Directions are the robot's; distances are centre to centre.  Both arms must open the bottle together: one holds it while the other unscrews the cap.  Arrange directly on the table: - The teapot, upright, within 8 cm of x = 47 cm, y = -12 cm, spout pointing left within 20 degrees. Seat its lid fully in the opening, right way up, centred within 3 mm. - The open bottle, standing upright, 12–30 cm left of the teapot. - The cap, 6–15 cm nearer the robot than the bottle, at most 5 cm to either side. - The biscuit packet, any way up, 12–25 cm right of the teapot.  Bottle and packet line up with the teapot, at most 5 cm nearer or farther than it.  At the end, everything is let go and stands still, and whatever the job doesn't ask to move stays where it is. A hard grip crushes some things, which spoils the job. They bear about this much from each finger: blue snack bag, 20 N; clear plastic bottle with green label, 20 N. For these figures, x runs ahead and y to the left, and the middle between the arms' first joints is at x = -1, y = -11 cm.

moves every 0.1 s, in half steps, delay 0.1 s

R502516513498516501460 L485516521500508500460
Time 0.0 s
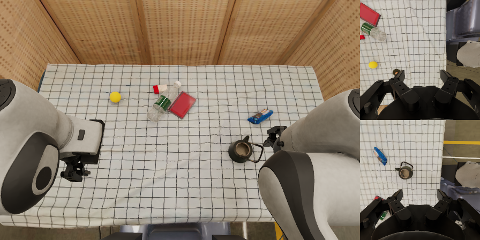C567 R563640276501600499499499400085e562554161 L439641280500600500497500400085e437553165

R504532529495530504460 L473530542500518500460
R504546539495536504461 L463542559500522500460
R502544540495536504471 L465540557500522500462
R502538533496536505480 L469534552500520500471
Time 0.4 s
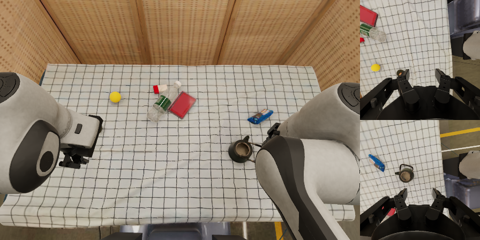C567 R564649283498600496471495404049e561550171 L433649290500600500481500402048e436549177

R502538530496534505489 L466536549500520500481
R503542535495534504500 L467540553500522500491
R499544533495536504500 L469542552500522500500
R498544531495536504500 L470542551500520500500
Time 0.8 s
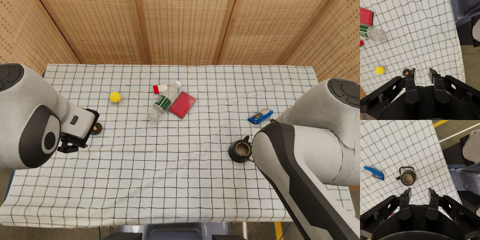C567 R564656289494600493451491414043e561548182 L427657299500600500467500406034e435547190

R501544529495536504500 L469542549500520500500
R499546526495536504500 L469544549500522500500
R497546527496536505500 L471544548500522500500
R498548524496534505500 L474546549502520499500
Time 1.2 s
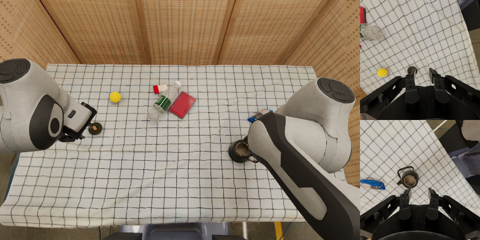C567 R565667294488599493428486432043e562547195 L420667310499600500451499413034e434548206

R498548524495534504500 L472548547502520499500
R495550521495536504500 L473552544502520499500
R494550519497536502500 L474552543500520500500
R493552515498536504500 L478554541500522500500
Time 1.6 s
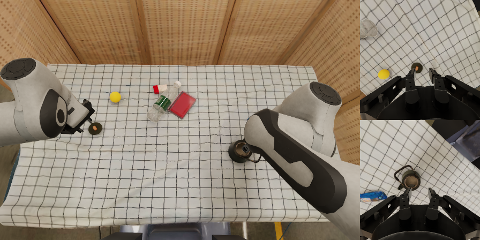C567 R564676298484598493414483451043e563547204 L415676317499600500440500420034e434550219

R491552511496536505500 L478556541499522498500
R491548509496532505500 L479558535500520497500
R493538507497526502500 L484554529502518499500
R494522505498516501500 L493536517502512499500
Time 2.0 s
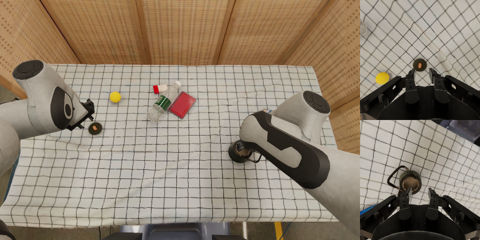C567 R563685299480598494406479473043e564549212 L410688324500600500429500430034e434554231

R494518502500506500500 L497530512500508500500
R496518501 L495526511500506500500
R496520501 L494530512500506500500
R496518501 L499528508
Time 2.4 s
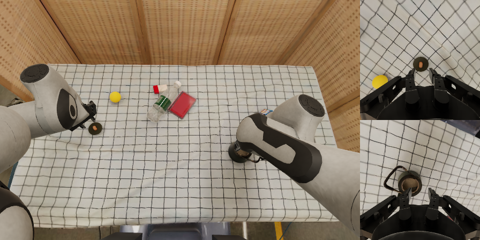C567 R562689299480598495405480476043e564549215 L409694326499600500425499434034e434557237

R497512502 L499518508
R496510501 L499516506
R496510501 L501514504
R498506501 L500516503
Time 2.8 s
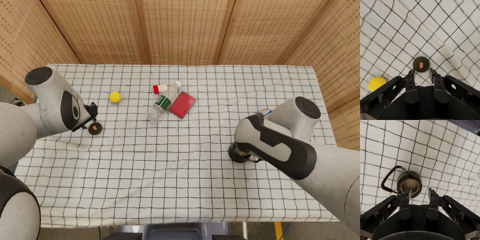C567 R562691300480598495405480476043e564550217 L409697326500600500425500434034e433559240

L501514504
L500514503
L501508504
L501504502
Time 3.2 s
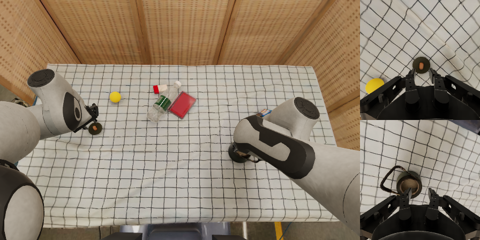C567 R562691300480598495405480475043e564550217 L409699326500600500425500434034e433560242

hold
hold
hold
hold
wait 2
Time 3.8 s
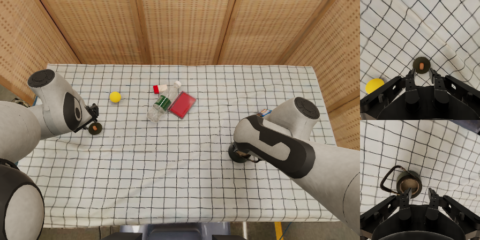C567 R562691300480598495405479475043e565551219 L409699326500600500425500434034e433561243

R494524499498498501500 L501520502502504499500
R490550497498494501500 L503540500500510500500
R488562497 L500550500500508500500
R487554499 L500540500
R490530500 L500520503
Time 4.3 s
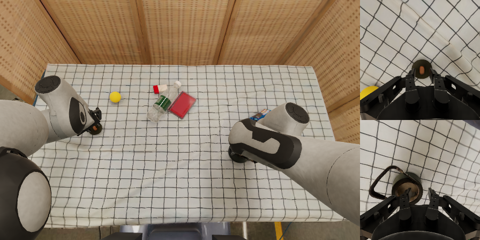C567 R560702299480598493406479473043e565553226 L409708326500600500422500437034e433564247

R492522499 L498514501
R497512500502498499460 L500510503500502500466
R497506500502498499460 L500506503500502500466
R497500500500500500461 L501500502500500500469
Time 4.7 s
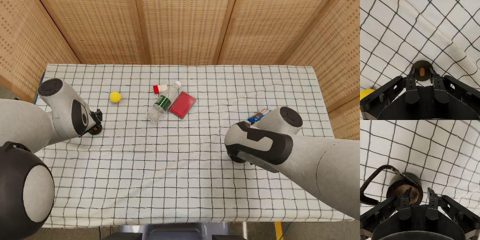C567 R559705299480598494406479472030e565555229 L409710326500600500421500438021e432565248

R499500498500500500470 L500500500500500500479
R499500498500500500479 L500502497500500500487
R499500498500500500485 L500502497500500500487
R499488498500500500485 L500490497500500500487
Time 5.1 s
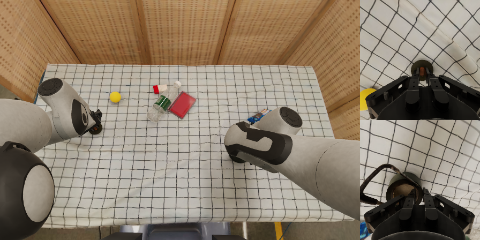C567 R559704299480598494406479472015e565553226 L409709327500600501421501438013e432564246

R499476498500500500485 L502478499
R499448498 L502450499
R500432500 L499432498
R500452497 L496452495
R500484497 L498486494
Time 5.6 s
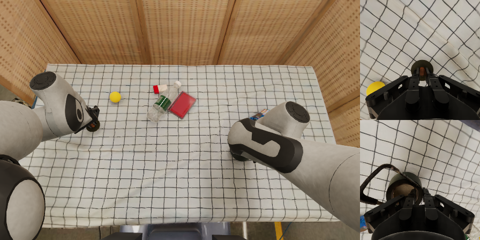C567 R559694299480598495406479472015e564551222 L409698327501600501421501438013e433561243

R502508496 L500510497
L501506502
R501496502 L501496502
R500496500 L499496498
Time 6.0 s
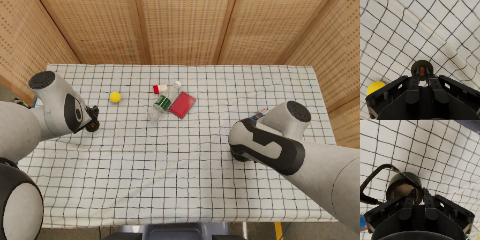C567 R559695299480598494406479472015e564551220 L409700327500600501421501438013e433560242

hold
hold
hold
hold
hold
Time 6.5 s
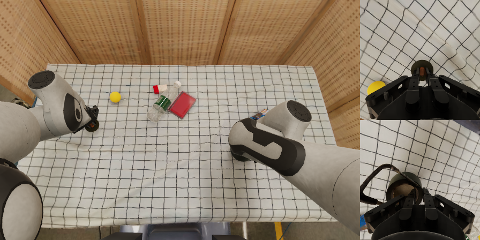C567 R559695299480598494406479472015e564551220 L409700326500600501421500438013e433560242

hold
hold
R487492502500484500490
R475482503500468500490
R465478506498462501490
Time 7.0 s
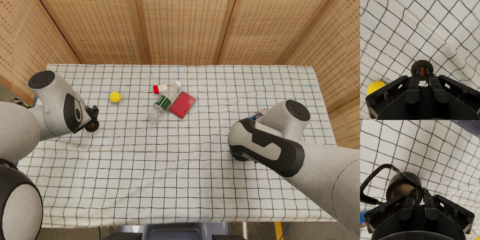C567 R556694299481598492410479461015e564551220 L409700326500600500421500438013e433560242

R466484505500462500490
R469492505500464500490
R466492505500464500490
R465492506498462501490
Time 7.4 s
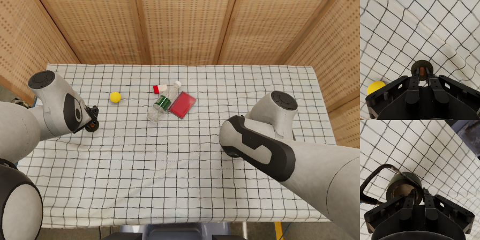C567 R549690299485598486426479436014e562551219 L409700326500600500421500438013e433560242

R466494507498462501490
R466498507500462500490
R463498507500462500490
R463496507500464500490
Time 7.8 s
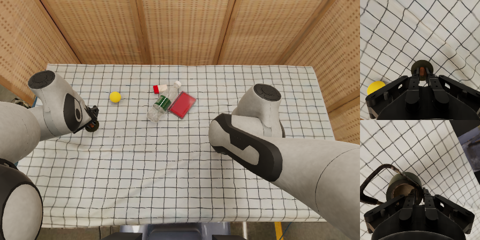C567 R542689300489598483445480419014e561551221 L409700326500600500421500438013e433560242

R465498506498464501490
R466500507498462501490
R465502506498462501490
R461502508500462500490
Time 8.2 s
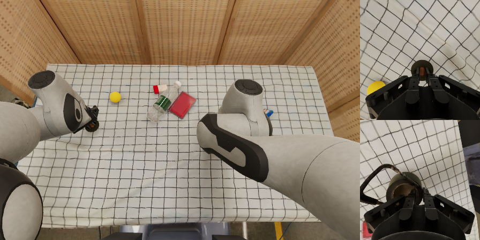C567 R534689301494598480472479406014e559552224 L409700326500600500421500438013e433560242

R463502507500462500490
R465504506500464500490
R465506506498464501490
R463506507498462501490
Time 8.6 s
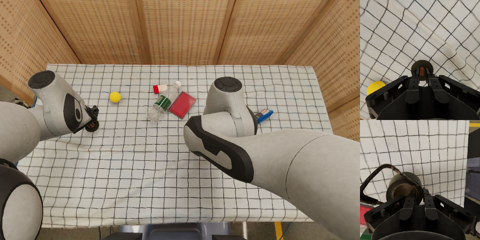C567 R528689302500598479495479402014e557553226 L409700326500600500421500438013e433560242

R463508507498462501490
R463510507500462500490
R465512506500462500490
R465516506500464500490
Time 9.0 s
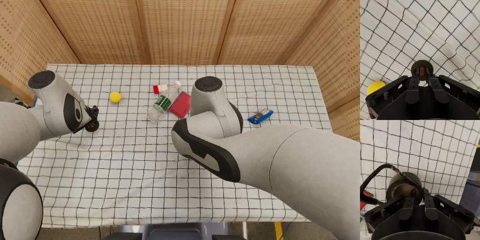C567 R521691302506598480523479405014e555555230 L409700326500600500421500438013e433560242

R466516507500464503490
R470520507498462501490
R469522508500462500490
R470526507500462500490
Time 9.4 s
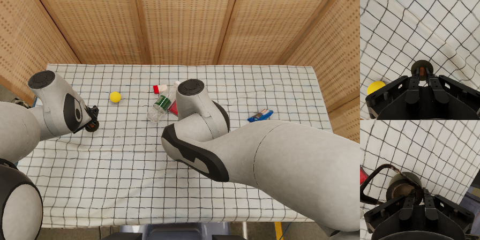C567 R514695303512598482551479417014e552558234 L409700326500600500421500438013e433560242

R474528504500464503490
R488518504500480503490
R492518506500484500490
R491518504500480500490
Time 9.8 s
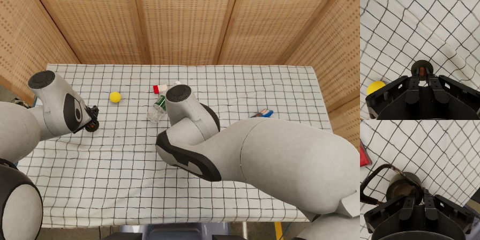C567 R512699304514598484563479426014e551560238 L409700326500600500421500438013e433560242

R487522502500480500490
R491516501500488503490
R496510505
R497512502
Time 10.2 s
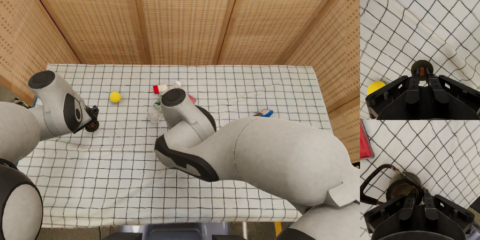C567 R510702304516598486570479432014e550562240 L409700326500600500421500438013e433560242

R494516502
R494516502
R497514502
R497510502
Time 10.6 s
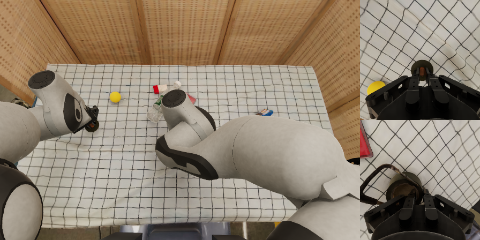C567 R510704304515598485570479432014e550563241 L409700326500600500421500438013e433560242

R497506502
R496502501
hold
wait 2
R498500501500500500528
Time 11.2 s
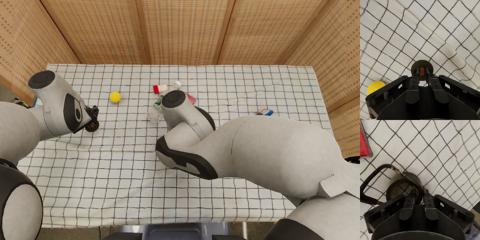C567 R510705304515598485570479432014e550563241 L409700326500600500421500438013e433560242

R498500501500500500528
R498498501500500500527
R499498498500500500518
R499470506500500500510
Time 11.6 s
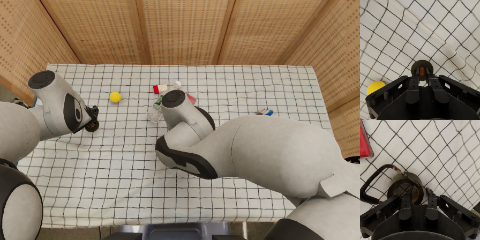C567 R510704305515598486570479432042e550562239 L409700326500600500421500438013e433560242

R500442510
R515426517
R530436518498502501500
R540450521
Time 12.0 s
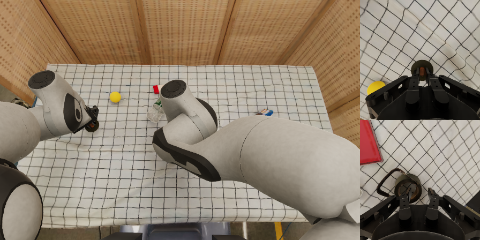C567 R512692308516598486570479431042e552558235 L409700326500600500421500438013e433560241

R544456523501502504500 L524484495500484500490
R546458523504502505500 L547468490500468500490
R555468522504502505500 L568462488500462500490
R558478522501504504500 L565470485500462500490
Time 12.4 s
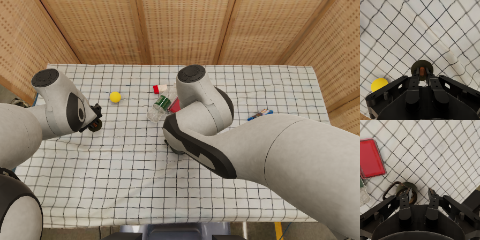C567 R523683313513598488569482430042e555555230 L418694325500600501435501424013e435558238

R556482523501504504500 L558482485498462501490
R559484524502502503500 L561482485500462500490
R560486521504502505523 L567482486500462500490
R560490521504502505523 L565484485500462500490
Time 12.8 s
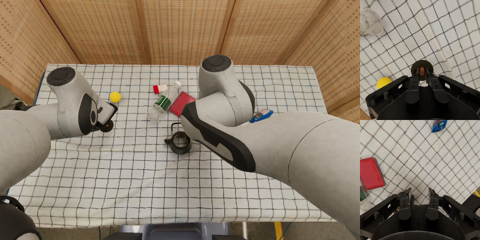C567 R535679319511599490567485427046e558554228 L431690323500600501459501409013e439555232

R562494522504504505520 L564488483498464501490
R564496523502504503511 L565488488501464502490
R561498523504502505500 L567490486501462502490
R562500524504502505500 L568492485500462500490
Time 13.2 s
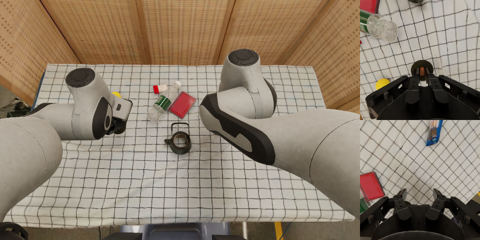C567 R549677324508599492566489425066e562554228 L444688320500600500486500401013e442553228

R562506524504502505500 L567494486500462500490
R562508524501502504500 L567492486500462500490
R560510525501504504500 L567494486500462500490
R560510525504504505500 L567494484500464500490
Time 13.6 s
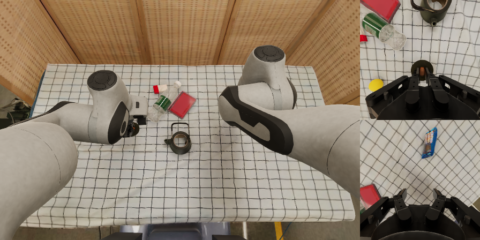C567 R562678329506600494564492423066e565555230 L459686317500600500514500401013e444552225

R561514523504502505500 L567496486500464500490
R561516523504502505500 L568498485500462500490
R559520524504502505500 L568498485500462500490
R560520525504502505500 L568500488501462502490
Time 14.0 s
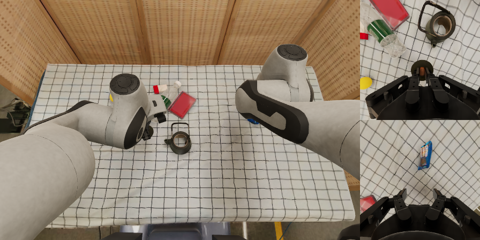C567 R577681334503600497562496422066e570558234 L474686313500600500544500410013e448552224

R558526522502504503500 L566500489501462502490
R556528523502504503500 L568502488498462501490
R552536521504502505500 L566506489498464501490
R546536516 L560506491500468500490
